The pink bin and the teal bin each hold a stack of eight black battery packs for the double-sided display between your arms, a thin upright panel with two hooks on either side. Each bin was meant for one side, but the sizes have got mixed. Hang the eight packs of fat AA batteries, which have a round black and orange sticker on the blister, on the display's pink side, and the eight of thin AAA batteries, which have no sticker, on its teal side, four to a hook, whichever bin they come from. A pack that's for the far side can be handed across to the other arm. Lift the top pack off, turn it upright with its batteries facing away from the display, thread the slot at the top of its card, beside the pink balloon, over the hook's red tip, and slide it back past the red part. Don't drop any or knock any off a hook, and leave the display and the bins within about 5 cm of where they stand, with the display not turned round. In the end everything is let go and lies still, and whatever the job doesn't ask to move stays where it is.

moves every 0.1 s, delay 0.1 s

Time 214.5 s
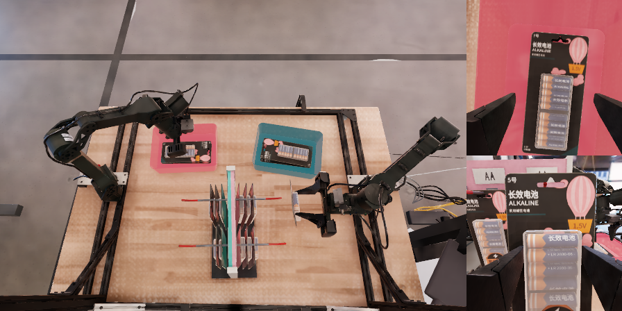C564 R537699307400499502502500600056 L449739379528596504509502400079

R496499499 L498502500499504503500
R496499500 L498502500500504503500
R496500500 L498502499500504502500
R496500500 L497502500499503502500
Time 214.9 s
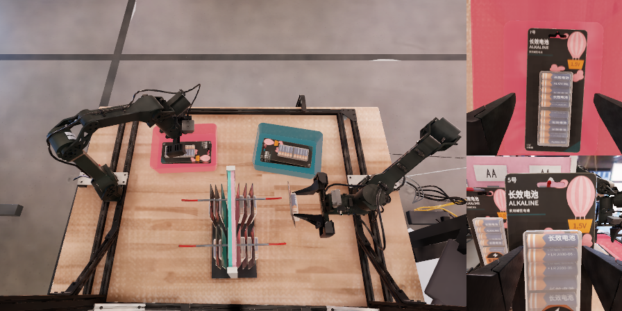C564 R536699306400500501501498600056 L448740379525597502504501400079

R496500500 L498502500499503502500
R497499499
hold
hold
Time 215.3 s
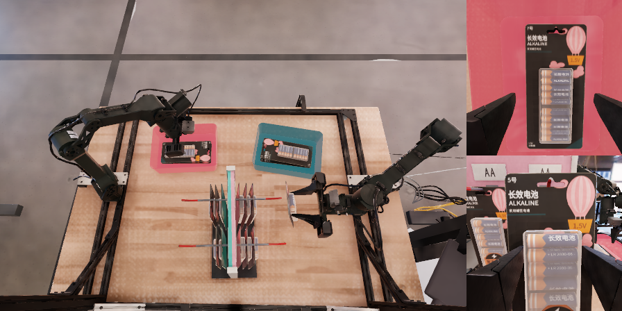C564 R535700306400500501501498600056 L447741379523597501501501400079

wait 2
R498498500 L501506498
R496498500500500501490 L502510497500500501500
R495498500 L503513496499500502500
R495499500 L503513496
